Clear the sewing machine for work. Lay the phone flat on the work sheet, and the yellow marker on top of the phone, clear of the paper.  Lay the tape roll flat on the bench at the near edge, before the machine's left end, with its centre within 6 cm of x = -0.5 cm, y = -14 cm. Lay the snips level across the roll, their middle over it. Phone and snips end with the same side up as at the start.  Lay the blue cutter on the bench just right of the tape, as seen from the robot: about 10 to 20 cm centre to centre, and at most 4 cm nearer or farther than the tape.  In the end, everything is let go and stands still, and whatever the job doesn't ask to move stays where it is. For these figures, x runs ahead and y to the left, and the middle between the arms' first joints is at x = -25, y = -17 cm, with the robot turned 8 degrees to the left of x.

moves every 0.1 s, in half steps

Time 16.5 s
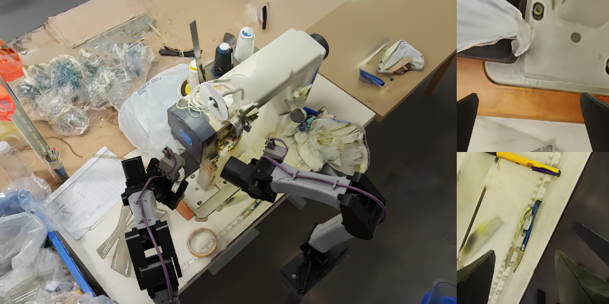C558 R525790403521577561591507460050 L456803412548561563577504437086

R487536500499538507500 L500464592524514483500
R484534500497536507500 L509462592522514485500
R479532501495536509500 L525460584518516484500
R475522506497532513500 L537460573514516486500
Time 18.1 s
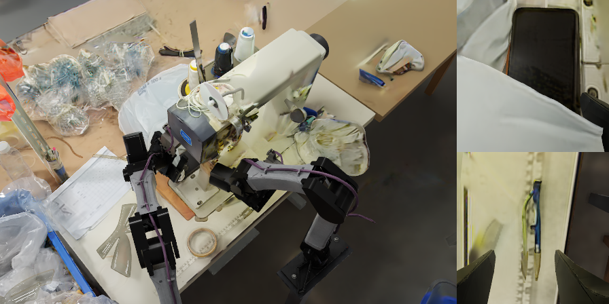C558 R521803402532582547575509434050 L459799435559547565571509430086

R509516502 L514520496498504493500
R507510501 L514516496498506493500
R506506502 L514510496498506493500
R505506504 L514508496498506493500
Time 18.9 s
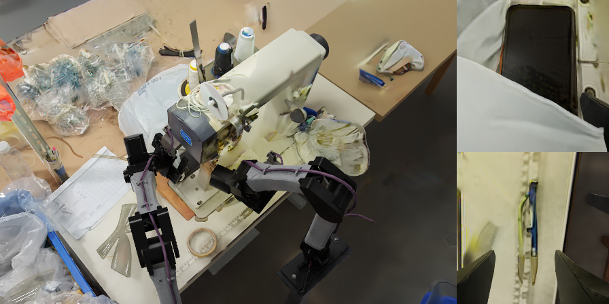C558 R522805402533582547575508434050 L460801434561547564570507429086

R503500502 L507502501
L504500501
hold
hold
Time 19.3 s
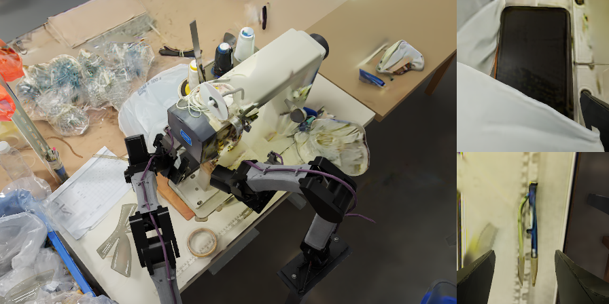C558 R522805402533582547575508434050 L461802434562546563569505428086

hold
hold
hold
hold
R502508501498502499500 L500504500
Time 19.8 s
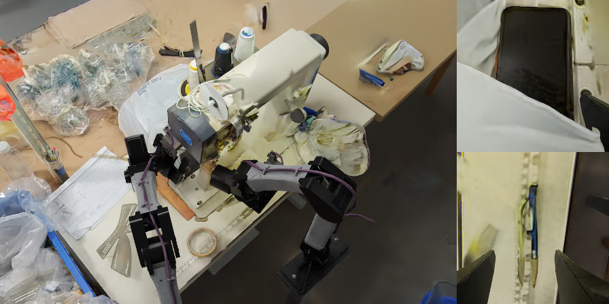C558 R522805402533581548575508434050 L461801434562546564569506428086

R502516504 L500510500500502500500
R503528505 L504520498498506499500
R505532507499504502500 L507528498498508499500
R506526502 L506520499500508500500
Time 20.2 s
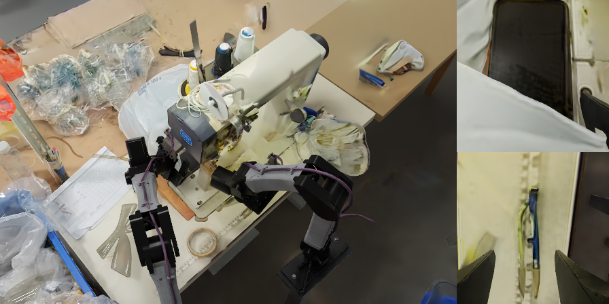C558 R522810403534581547573508433050 L462806433564547561569502427086

R504514501 L502500504505506504500
R500506500 L499484507507504503500
L498478509507504503500
L498478509507504503500
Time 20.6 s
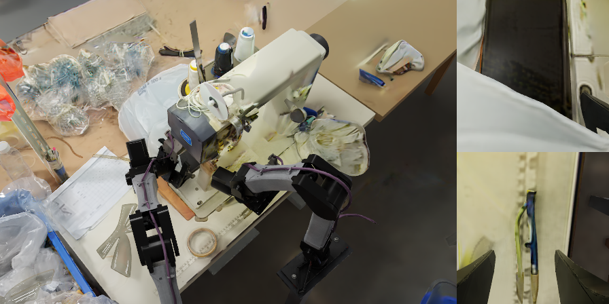C558 R523811403534581547573508432050 L462807433564547561568502427086

L498478509507504503500
L499486504506502502500
R498506499 L499496502
R498510499 L500502500
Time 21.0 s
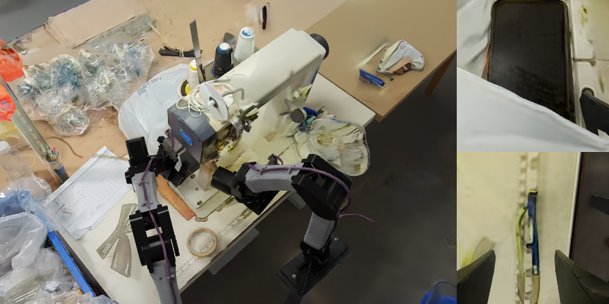C558 R523811404534581547573509432050 L462806434565546561567504426086

R500516497 L500506500
R501518496 L500510500
R501518496 L500514497
R500514497 L501516496
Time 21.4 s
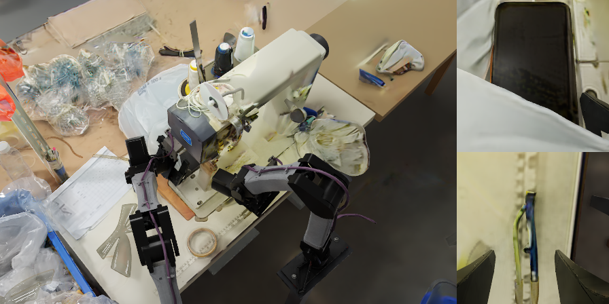C558 R523814404534581547573508432050 L462805435564545562567506426086

R500508497 L501522496
R500504497 L501528493
R500504497 L502530491
R500506497 L503530490493500499500
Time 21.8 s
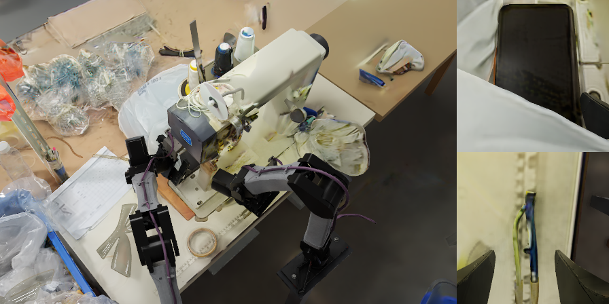C558 R523814404534581547573508432050 L462805435564545562567508426086

R500506497 L503530490493500499500
R500506497 L503526490493500499500
R500504497 L502522491
R500504497 L502520491
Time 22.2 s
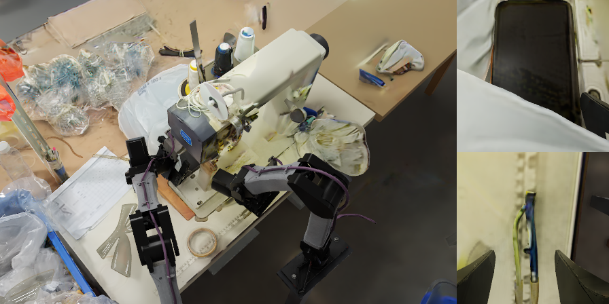C558 R523814404534581547573508432050 L462806435564545562566507426086

R500506497 L501518493
R500506497 L501516493
R500504497 L501514493
R500504497 L499514494
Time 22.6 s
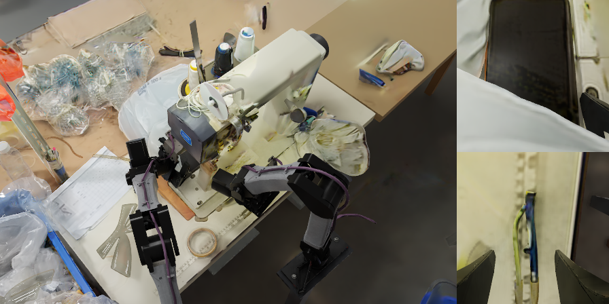C558 R523814404534581547573508432050 L462808434565546561566505425086

R500506497 L498506499
R500506497 L498504499
R500506497 L498504499
R500504497 L498504499
R500504497 L498504499
R500504497 L498504499
R500504497 L498504499
R500504497 L498504499
R500506497498500499460 L498504499500500500478
R500506497498500499460 L498504499500500500478
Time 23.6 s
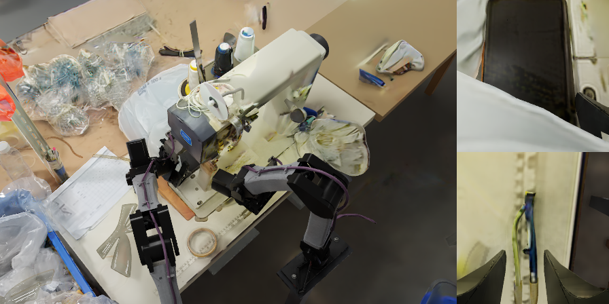C558 R523814403535581547573508432026 L463808434565545560566505425078

R498504499497500500478 L496504502500498503488
R498502499499500502491 L496504502500498503488
R498502499499500502491 L496504502500498503488
R498502499499500502491 L496504502
R498480499 L496482502
R498458499 L496460502
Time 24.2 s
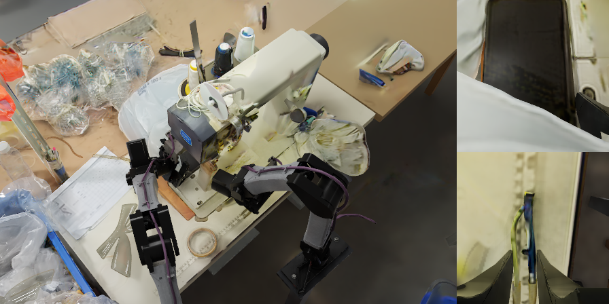C558 R523815403535581547573508432019 L463808434566545560566505425078

R494460501 L495460503
R480462509504500508490 L494458508
R477470510504500511490 L494458511506498502490
R481476508504500508490 L495458509506498502490
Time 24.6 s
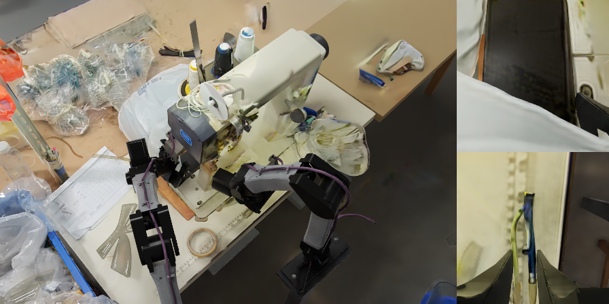C558 R525812403537581545573504432019 L463808433565547559566504425078

R482476506504500508490 L494458511507498501490
R482476506504500508490 L495458509507498501490
R485480506504500508490 L495460509507498501490
R489488504502500507490 L497462507
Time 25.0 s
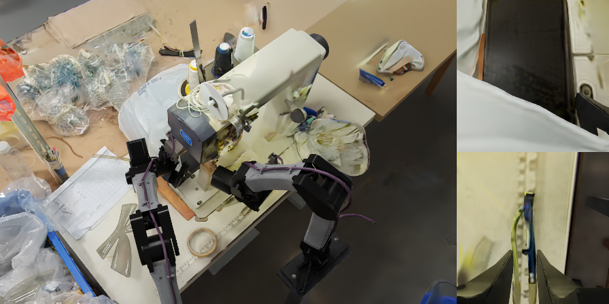C558 R523810404535581547573508432019 L463808433565547559566504425078

R496496499 L497462507
L497464507
L498464509507500501490
L501466508507500501490
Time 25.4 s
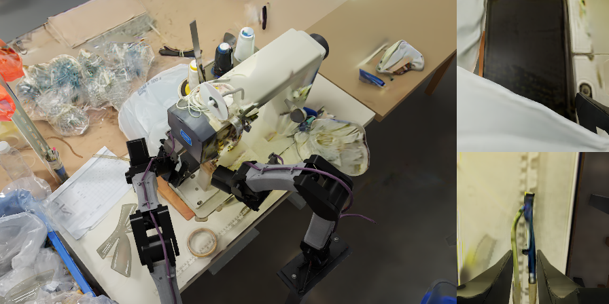C558 R523810403534582546573508432019 L462808433564548560567502426078

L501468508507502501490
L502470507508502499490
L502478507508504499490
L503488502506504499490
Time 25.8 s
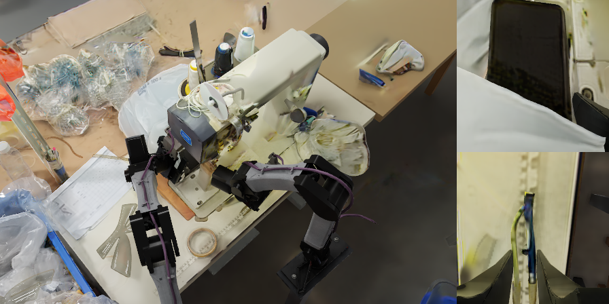C558 R522810403534582546573508432019 L462802434564546562567506426069

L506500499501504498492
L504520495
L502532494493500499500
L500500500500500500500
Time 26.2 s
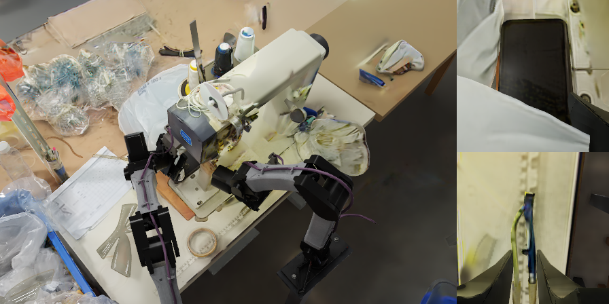C558 R522810403534582546573509432019 L462799435565544562566507426065

hold
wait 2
L503502500501500498522
L504502501501500498522
L508506499502500494512
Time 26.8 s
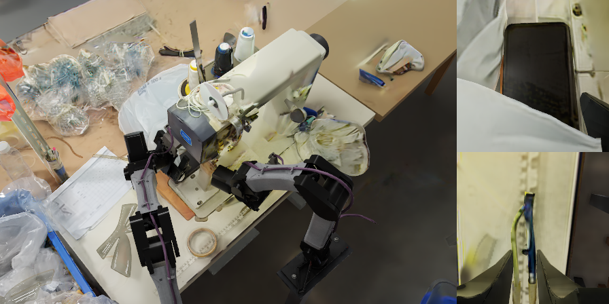C558 R522810403534582546573509432019 L462798436565543563566510426087

L512512497500500490500
L513516490496500489500
L512516489492500491500
L509512489492498494500
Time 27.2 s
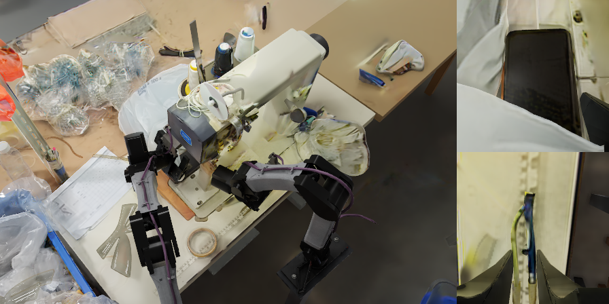C558 R522810403534582546573509432019 L463799437566539564566510426087

L506512489494498495500
L506512489494498498500
L506510489494500498500
L505504494
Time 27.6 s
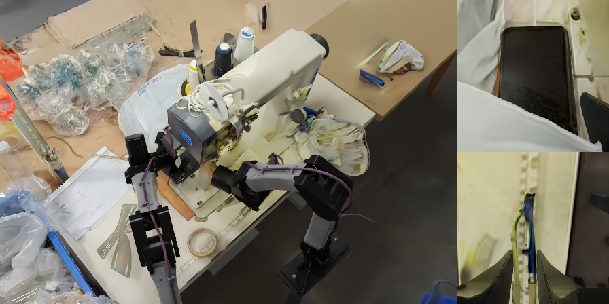C558 R522810403534582546573509432019 L463800436566540563566508426087

L504502495
L502502497
hold
hold
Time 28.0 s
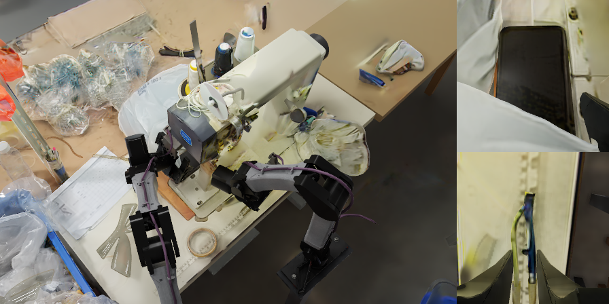C558 R522810403534582546573509432019 L464800436566540563566507426087

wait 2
L500508500
L500514500
L501526498
L502530501
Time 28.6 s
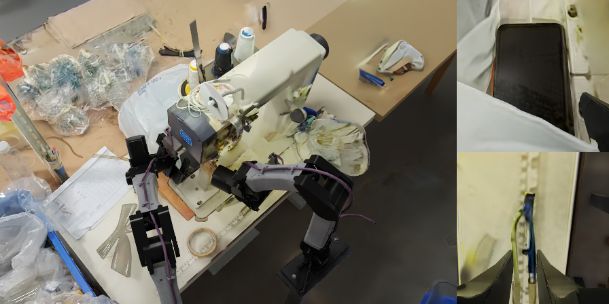C558 R522810403534582546573509432019 L464802435566540563566507426087

L503534500
L502528501
L500526500
L499522502
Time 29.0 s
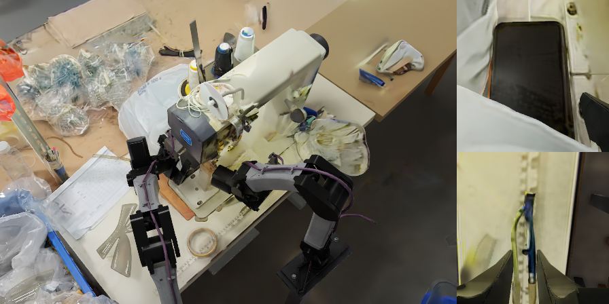C558 R522810403534582546573509432019 L464803435567540563566508425087

L499522502
L499522502
L499522502
L500522500
L498526499
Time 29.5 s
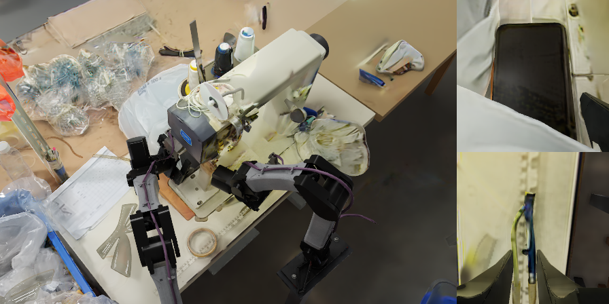C558 R522810403534582546573509432019 L464802436566539564566509426087

L500528497
L500534497
L500540497
L500544497494498498500
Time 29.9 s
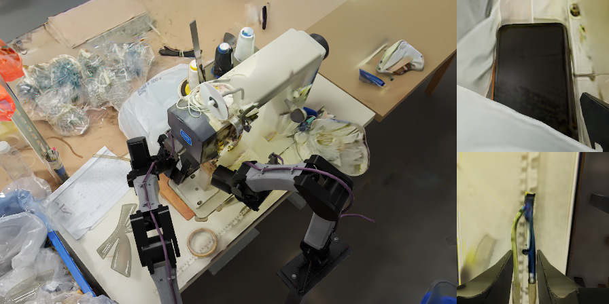C558 R522810403534582546573509432019 L464803436566539564566510426087

L501548496494498498500
L502546494493498497500
L499540494491498498500
L501534496493500499500
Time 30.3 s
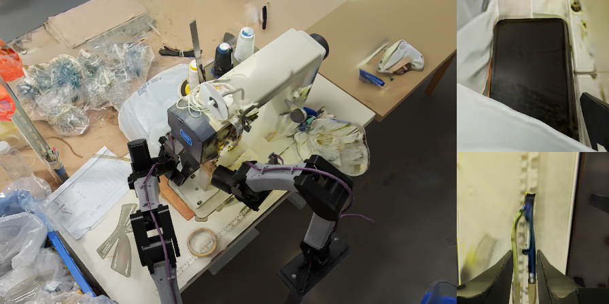C558 R522810403534582546573509432019 L464805436566538564567509426087

L500530497493500499500
L500530497493500499500
L498528499
L499518502
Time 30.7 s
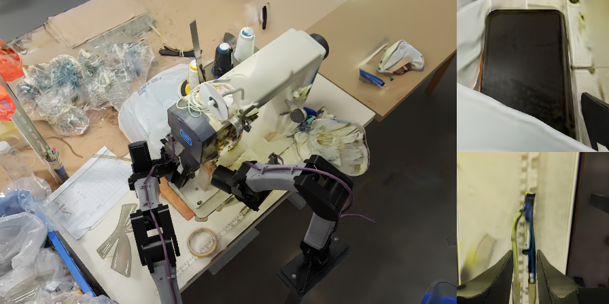C558 R522810403534582546573509432019 L465808435567540563567506426087

L498506503
L498506503
L498506503
L496506502
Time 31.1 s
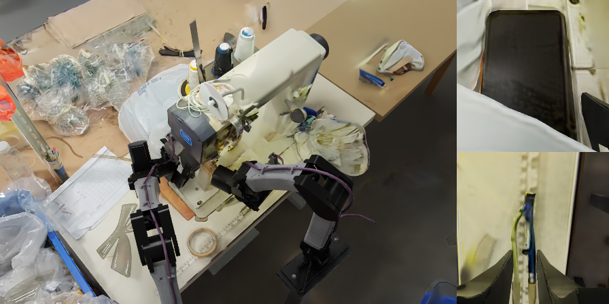C558 R522810403534582546573509432019 L465808435567539563566506426087

L496506502
L497506500
L497506500
L497506500
L497506500
L497504500
L497504500
L497504500
L497504500502498501478
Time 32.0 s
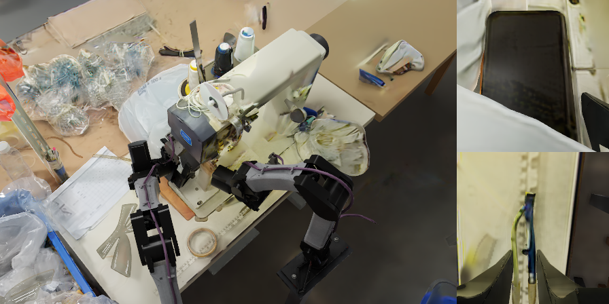C558 R522810403534582546573509432019 L465808435567539563566506425082

L498504499500498500478
L497506498500498500488
L498506496497498500488
L498506496497498500488
L498506496
L498506496
L498506496
L498506496
L498506496
L498506496
L498506496
L498506496
L498506496
L498496496
L498486496
L498474496
L498462496
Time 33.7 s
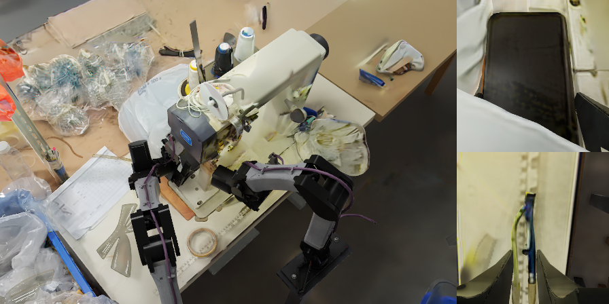C558 R522810403534582546573509432019 L465808436567539563566507425077

L497460500
L497460500
L496460502
L498460503
L498460503
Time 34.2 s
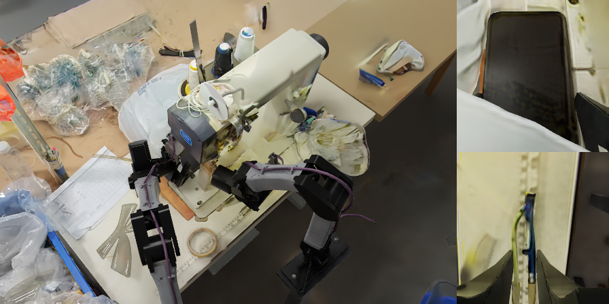C558 R522810403534582546573509432019 L465808435567540562566506425077

L498462503
L498462503
L499462504
L502466504
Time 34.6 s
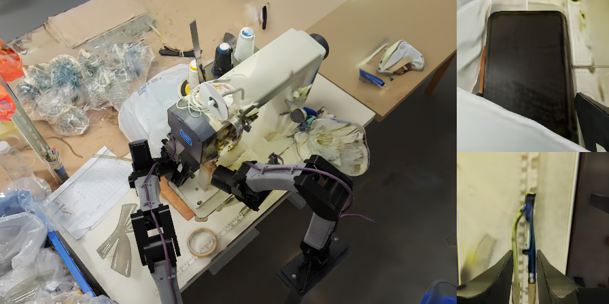C558 R522810403534582546573509432019 L464808435565543563567506426077

L503468505505502497490
L503468505505502497490
L505470504505502497490
L506470505508504496490
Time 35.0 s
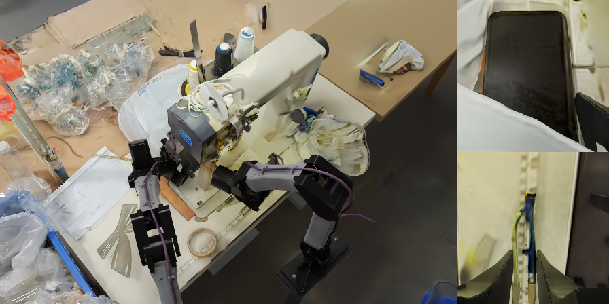C558 R523810403534582546573509432019 L464807435565543563568505427077

L506472505508504496490
L506474502507504498490
L506476502508506499490
L505482504506504499490
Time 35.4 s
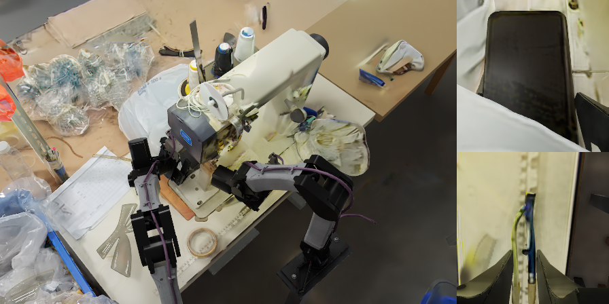C558 R523810403534582546573509432019 L465805435566541563568505426077

L503492502506504499490
hold
hold
L500504500
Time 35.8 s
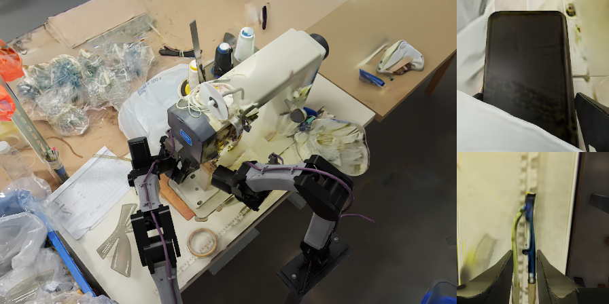C558 R523810403534582546573509432019 L465803435567540563567506426077

L500506500
L500506500
L498504499
L498504499
R501490498 L495496496
R502480497 L491488493501500498490
R496464489500492500490 L478466483504500495490
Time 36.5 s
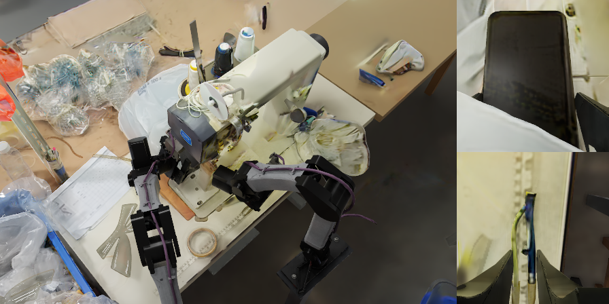C558 R524808402535582546573507432019 L465803435567539563566507425077

R484452488503484502490 L466448475505500494490
R465452483503472505490 L450440457503496493490
R453456483503462505490 L442446444501492493490
R460466486502466501490 L454470448498494493490
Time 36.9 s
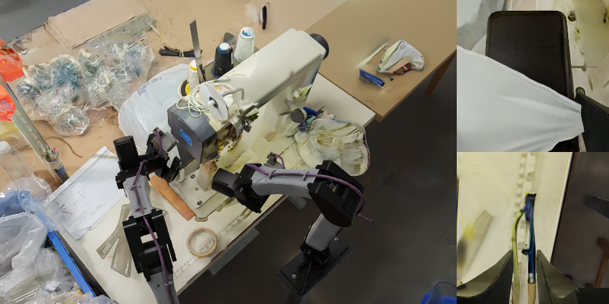C558 R521803399528582550581508441019 L457791431566535567568509428077

R463472486503466500490 L455488444492494494490
R461476484503466500490 L454502435489492494490
R460476483503464500490 L448506430489490494490
R461480484503462500490 L436500433493490497490
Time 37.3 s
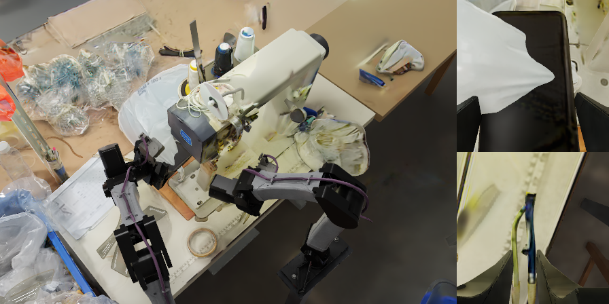C558 R518801395520582553589507455019 L449788422563535569572506431077

R458482485504462501490 L432498435493490497490
R460486483503462500490 L433502436494492498490
R467490481502462497490 L431508442494492498490
R467494481502462497490 L429514448495492496490
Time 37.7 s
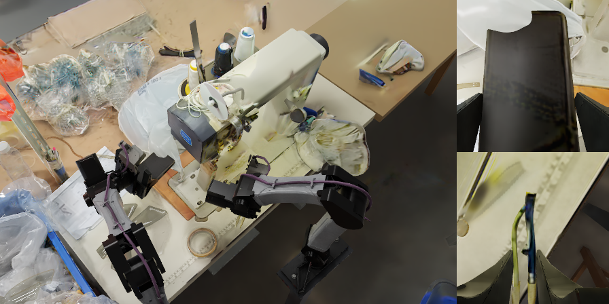C558 R512800392509582557596509472019 L437786413559537572576503435077

R469496478502462497490 L427514454495492496490
R472500478502460497490 L422512466497490498490
R473502476501460496490 L415512481498488499490
R474502474502460494490 L415520488497486498490
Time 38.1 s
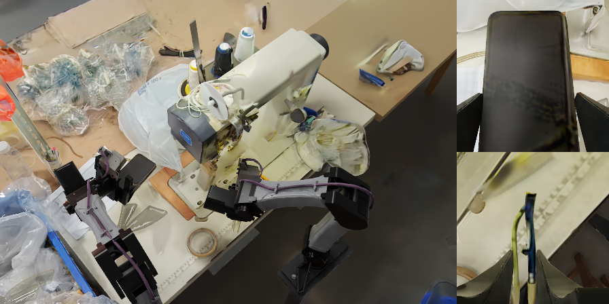C558 R508799390499581559599510488019 L426784408554538575580504440077

R473504473499460494490 L415544494493484492490
R473506473499460494490 L414566498489482488490
R473506473499462494490 L416576502487480484490
R474506472501460496490 L414576508487476484490
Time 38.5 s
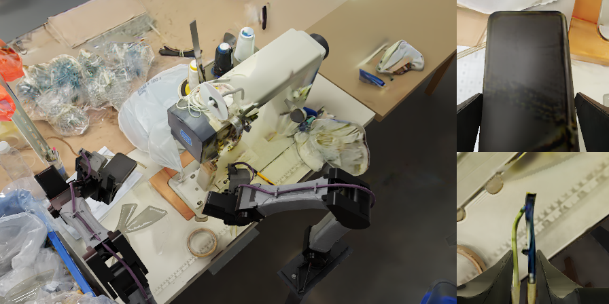C558 R503800386488580559599509508019 L410784409546536581585507448077

R471504472500460497490 L413574513488472483490
R474504472499460494490 L415576514488470483490
R471502472499458494490 L415584514485468480490
R471504472499458494490 L416592515485466478490
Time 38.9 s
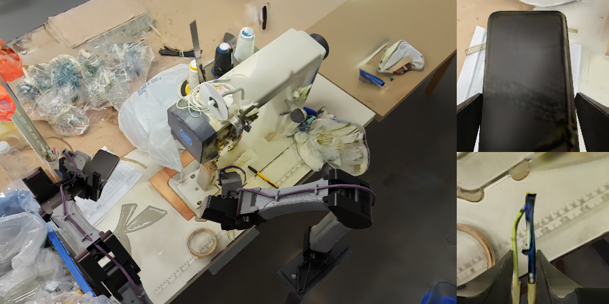C558 R499800383480580557597508523019 L399787412538534586590507457077

R471504472498458496490 L416596515485466478490
R468504467498454496490 L442592505483474479490
R462504464498448496490 L466584498482480481490
R459502462499442494490 L481582495483488486490
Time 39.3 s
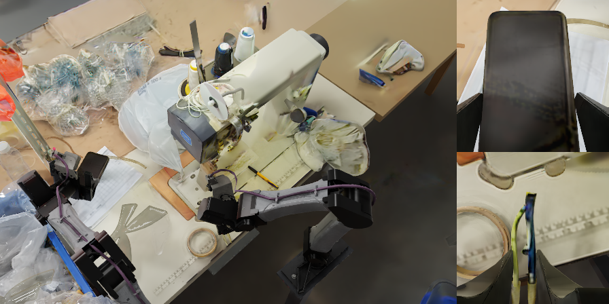C558 R493800379467580551589509545019 L390793415530534589595502468077

R459504462501440493490 L485584496483490492490
R457506461499440492490 L488596496482492493490
R456508462499438492490 L491610493481492492490
R452508464497438490490 L493614492481494492490
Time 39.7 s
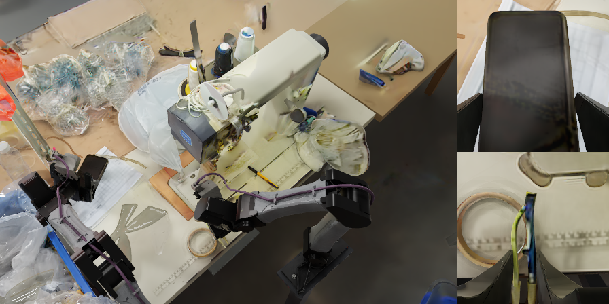C558 R487801375456580541574507566019 L389798415528537589595500470077

R446502465498438493490 L495612493482494493490
R437496467497438495490 L495606493485496496490
R430488472497438498490 L496602492488496496490
R443492478497454500490 L498590493489496494490
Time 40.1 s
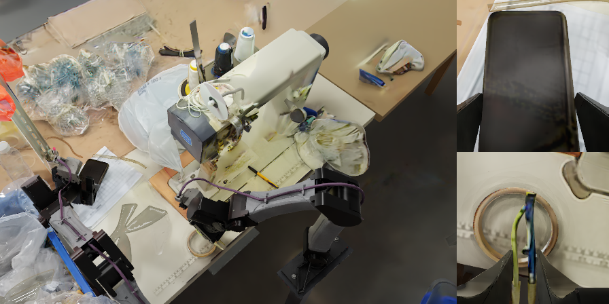C558 R481802371451583527554505584019 L388803415527538588595501470077

R460498486498470503490 L503584490486496492490
R473508492498482503490 L506586487485496490490
R478518495498488503490 L506584487485496490490
R484528495497492500490 L506584487485496490490
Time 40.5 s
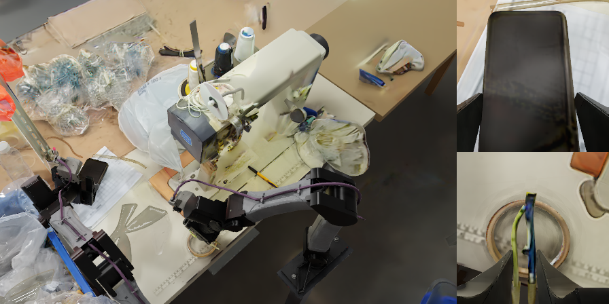C558 R478802370447581523547506588019 L387803415527538589595502470077

R494536495497494498490 L506584487486496489490
R499538494497494495490 L506576487488496490490
R499530494495494496490 L505552491491498493490
R497526495497494498490 L502518497
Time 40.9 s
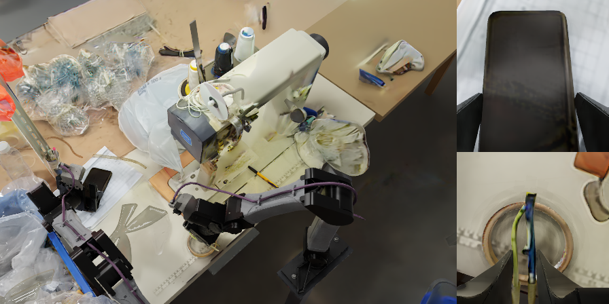C558 R477806370447581523546506588019 L388814414528542587596496472077

R497526495497496498490
R498530496497496498490
R498530496495496496490
R498524496497496495490
